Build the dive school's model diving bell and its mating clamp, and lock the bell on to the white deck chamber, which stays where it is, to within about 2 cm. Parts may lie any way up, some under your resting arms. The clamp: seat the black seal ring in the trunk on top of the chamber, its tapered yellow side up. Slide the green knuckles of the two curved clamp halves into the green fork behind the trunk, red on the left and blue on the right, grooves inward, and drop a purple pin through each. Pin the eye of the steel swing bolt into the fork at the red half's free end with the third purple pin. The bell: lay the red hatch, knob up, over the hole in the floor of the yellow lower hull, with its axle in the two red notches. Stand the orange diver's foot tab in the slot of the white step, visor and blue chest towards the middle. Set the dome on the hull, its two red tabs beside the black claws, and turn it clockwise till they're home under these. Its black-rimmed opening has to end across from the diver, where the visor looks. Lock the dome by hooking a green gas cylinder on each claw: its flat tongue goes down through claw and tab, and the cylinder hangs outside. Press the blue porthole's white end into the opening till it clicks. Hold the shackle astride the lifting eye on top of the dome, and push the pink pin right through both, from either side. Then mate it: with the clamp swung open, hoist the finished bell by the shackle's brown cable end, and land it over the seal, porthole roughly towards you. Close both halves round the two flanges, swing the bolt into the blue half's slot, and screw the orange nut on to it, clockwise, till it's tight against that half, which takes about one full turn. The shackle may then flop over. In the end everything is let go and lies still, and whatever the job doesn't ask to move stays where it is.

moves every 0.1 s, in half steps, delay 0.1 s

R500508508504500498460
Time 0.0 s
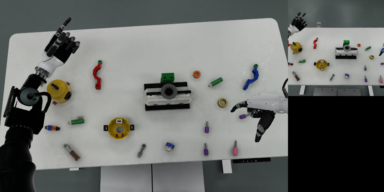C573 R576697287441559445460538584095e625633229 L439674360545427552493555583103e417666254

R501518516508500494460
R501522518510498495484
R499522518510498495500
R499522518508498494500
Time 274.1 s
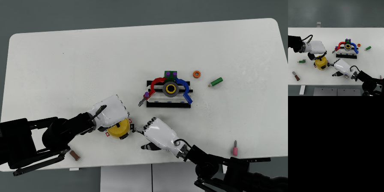C573 R493729280420557482453457577059e598682236 L477705290512598485583498556008e404619251

L500508500
L500502500
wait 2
L500500502500508500497
L500500502500518500497
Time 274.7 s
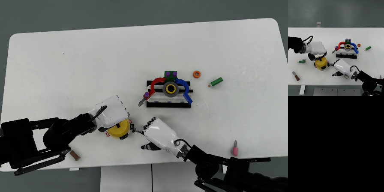C573 R493729280420557482453457577060e598682236 L477706290512598485584498555008e404619252

L498500500500522500497
L498500500500522500497
L498500502500522500497
L498500502500522500497
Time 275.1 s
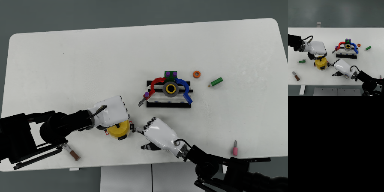C573 R493729280420557482453457577060e598682236 L477706290510598483591498541008e404619252

L500500500500522500497
L500500500500522500497
L500500500500522500497
L500500502500522500497
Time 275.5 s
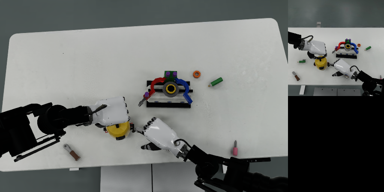C573 R493729280420557482453457577060e598682236 L477706290507598482597498526008e406619253

L500500502500522500497
L500500502500522500497
L500500502500522500497
L500500500500522500497
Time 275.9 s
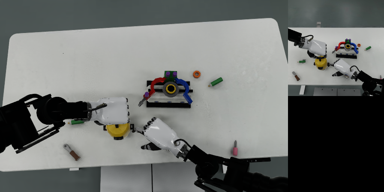C573 R493729280420557482453457577060e598682236 L477706290504598481600498508008e407619255

L500502498500512500497
hold
L500502496
hold
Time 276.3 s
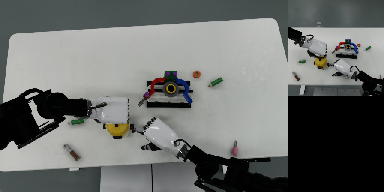C573 R493729280420557482452457577060e598682236 L477706291503598481600498503008e408620256

L500500496
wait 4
L500500498500500502523
L500500498500500502523
L500500500500500500514
R496500496 L500498508
R496500496 L500498508
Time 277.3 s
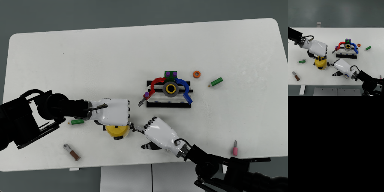C573 R494729281420557483453457577060e598682236 L477706289502598480600498502020e408619256

R498500496 L500500506
hold
hold
hold
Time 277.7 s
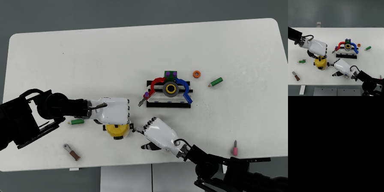C573 R493729281420557483453457577060e598682236 L477706290503598481600498503020e408619256

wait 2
R506490498502500500475 L500488502
R512480497502500500475 L500476504
R516478499500500500488 L500468508
R518478501 L500468508
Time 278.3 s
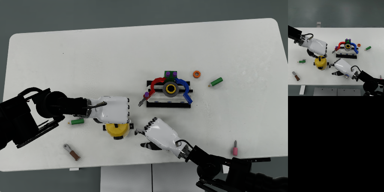C573 R495726280420557482453457577038e600680235 L477703291503598480600498502020e408618255

R514484501 L498480506
R514486507500502496500 L494486504500496500500
R515482511 L488488501498492498500
R517476513502502494500 L486488503498492498500
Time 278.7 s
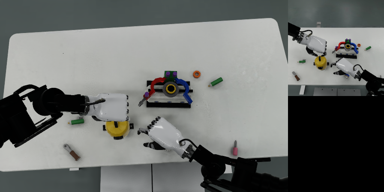C573 R497722280420558483453457577038e603678235 L476699291504598480600497505020e407616253

R519478513502502492500 L486488503498492498500e497486490
R517476513502502494500 L486488501496492498500e497484490
R517476513502502494500 L486486503498492498500
R517478513502502494500 L486488503498490498500
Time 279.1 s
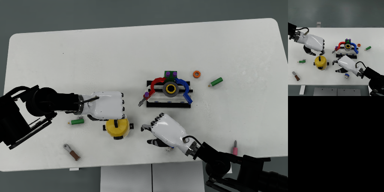C573 R501718282422561484452459577038e606674236 L473697292507597479599495510020e406615251

R519478515502502494500 L486492501498490498500
R519480517500502492500 L486496501498490498500
R519480517503504490500 L484496501496490498500
R517478517503504490500 L484496499496492498500
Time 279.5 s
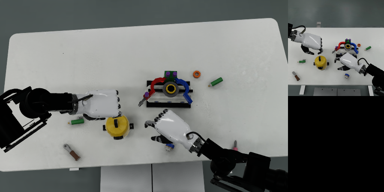C573 R504714284425564485451461578038e608671238 L471696292510597478598494516020e404614249

R517478515503502490500 L484498499498492498500
R517476517502502492500 L484498499498490498500
R519478517502502492500 L484498499496490498500
R519478517503504490500 L484498499496490498500
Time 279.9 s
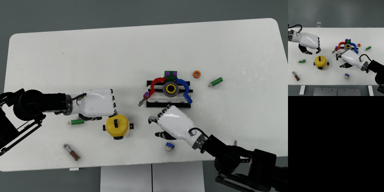C573 R507710287429569487450463578038e610667239 L468695293513596477597492523020e401615247

R521482519503504490500 L484498499496490498500
R521484519503502490500 L484498499496490498500
R523488519503504488500 L484498499496490498500
R523486521505504488500 L482498499496488498500
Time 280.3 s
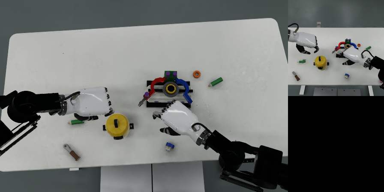C573 R511707291434575490449466579038e612663241 L465694293517596476595491530020e399615244

R521486519503504488500 L482498499496488496500
R523486521503504488500 L482496499496490496500
R521486521503502488500 L484498499496490498500e495494488
R515490515502502492500 L490500497498494500500
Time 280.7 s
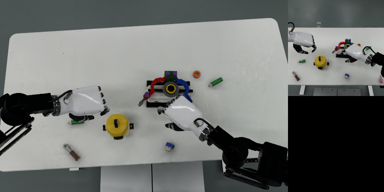C573 R515705294439579491448469580038e613660242 L462694293520595476593490536020e398615242

R515494515502502492500 L490496499500494498500
R519498517503504490500 L486494501498490496500
R525496524505506488500 L482494501496488496500
R525498522503504488500 L482496499496488498500
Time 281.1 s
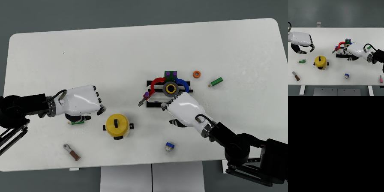C573 R519704297445583494448471580038e613658243 L460693293524594476590488543020e396615239

R523496521503504488500 L484496499496488498500
R525496524503504488500e500500500 L484496499496488496500
R519496519503504490500e500504498 L486496499498492498500
R519504513501502490500 L484498499498492498500
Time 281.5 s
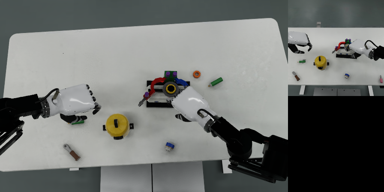C573 R523703301451587497448474581038e613656244 L457693293527593476586487549020e395615237

R521502515501504490500 L484496499496490496500
R525498522503504488500 L482496499496488496500
R525498524503504488500 L482498499496488498500
R525498524503504488500 L482498499496488498500
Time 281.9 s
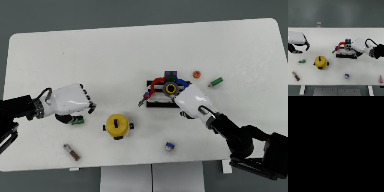C573 R527704304458591498447477582038e613655245 L454692293531592476583486555021e393615234

R525498522503504488500 L484496499496488496500
R519498517503504490500e496506502 L486496499498490498500
R519498517503504490500e496508502 L486496499498492498500
R519504515501504488500 L486496499496490496500
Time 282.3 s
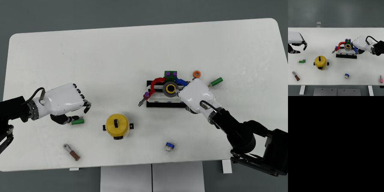C573 R531703307465594501448480583038e613654246 L451691293535591477578486561021e392616231

R523502519501504488500 L482496501496488496500
R523498523503504488500 L480496501496488498500
R523498521503504488500 L482496501496488498500
R523496521503504488500 L484496501498488496500
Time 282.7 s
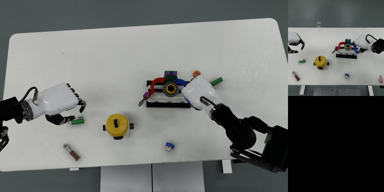C573 R536704311473596502449484584038e612654247 L448691294538590477573486567021e391616228

R517498517503502490500 L486496499498492496500
R517498517503502490500e494510502 L486496499496492498500
R521498519503504488500e494510504 L484498499496490498500
R521506515501504490500 L484496501498488496500
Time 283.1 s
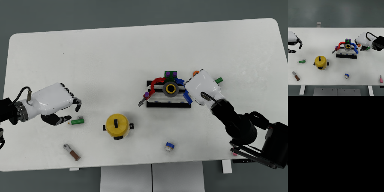C573 R541703315481598504449487585038e611653248 L444690294542588479567485572021e389617225

R521502519501504488500 L484496499496488496500
R523500521503504488500 L484496499496488498500
R521498521503504488500 L482496499498488498500
R519498517503504490500 L486496499498492496500
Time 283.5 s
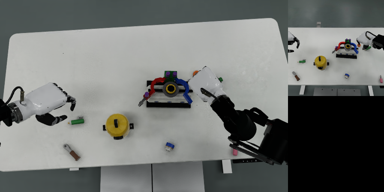C573 R545704318489599505451490586038e610653250 L441689294545587481561485578021e389617223

R517502517502502492500 L488496499496492496500
R519510517503502490500 L486498499496490498500
R519512519503504490500 L484496499498490498500
R519512519503504490500 L486496499496490496500
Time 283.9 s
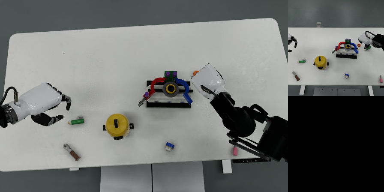C573 R548706321495600507451492587038e609652251 L439689294548586482556485581021e388618220

R519512519503504488500 L486496499496490496500
R519512517501504488500 L484496501498490498500
R519510519501504490500 L484496499498490496500
R513506513502502494500 L490498499498494496500
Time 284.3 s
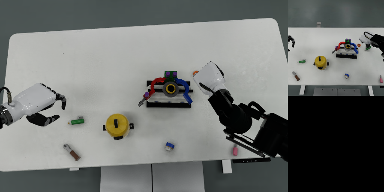C573 R553709325504600507454495588038e607653252 L435688294552584485549485586021e387618217

R504502506 L484496499496488496500
L476496499494482496500
L474492500494482494500
L478492501496484494500
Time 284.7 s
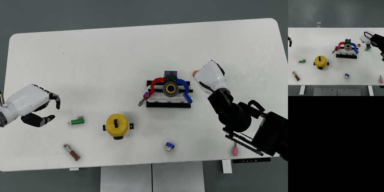C573 R553709326505600508454495588038e607653253 L432687294556582487540487591021e387619214

L478492501496484496500
L480494501496486496500
L482494501498488496500
L484494501498490496500
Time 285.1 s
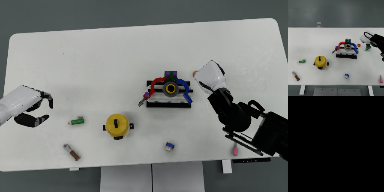C573 R553709326505600508454495588038e607653253 L428686295559580491531488594021e386620212

L486494501498490496500
L486494501498490498500
L490494499498492498500
L494494500498494496500
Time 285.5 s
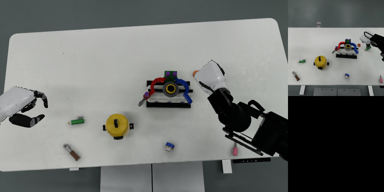C573 R553709326505600508454495588038e607653253 L424686295561579494524489596021e386621209

L492496500498494496500
L490496501498494498500
L492496502498494498500
L494496502
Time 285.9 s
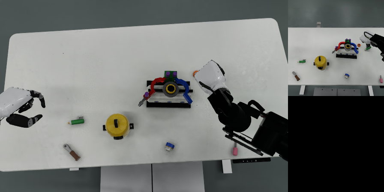C573 R553709326505600508454495588038e607653253 L423685295563578495520490598021e386621208

L492496500500496498500
L494496500498494498500
L494496500498494498500
L496496500
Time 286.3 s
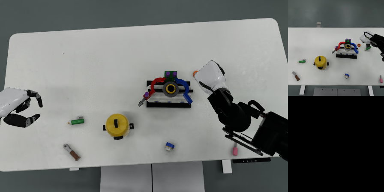C573 R553709326505600508454495588038e607653253 L421685295563577497517491598021e386622207

L494496500500496498500
L494496502500494498500
L496496500
L496496500498496498500
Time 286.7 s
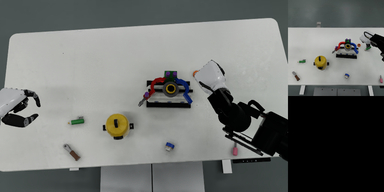C573 R553709326505600508454495588038e607653253 L420685295564577498513491599021e386622206

L496496500
L496498500
hold
hold
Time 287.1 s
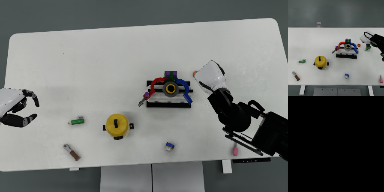C573 R553709326505600508454495588038e607653253 L419684295565576499512492599021e386622206

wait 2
R506510504500500496500
R511520509500502494500
R511522511500502494500
R509524511500502494500
R510524509500502494500
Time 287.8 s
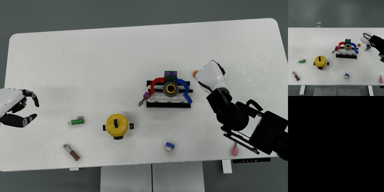C573 R556713328509599509455496589038e606654254 L419684295565576499512492599021e386622206

R510524509500502494500
R511524511500502494500
R511524511500502494500
R506514504
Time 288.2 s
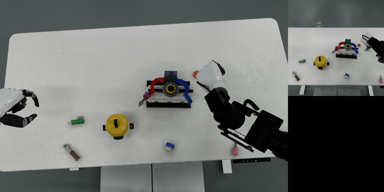C573 R559718330514599509456498590038e604655255 L419684295565576499512492599021e386622206

R504516504500500496500
R510520509500500494500
R511526509498502494500
R510524509500502494500
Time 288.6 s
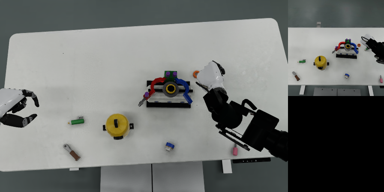C573 R561722332519598509457500590038e602657255 L419684295565576499512492599021e386622206

R508524508500502494500
R510524509
R508520508500502496500
R506514504
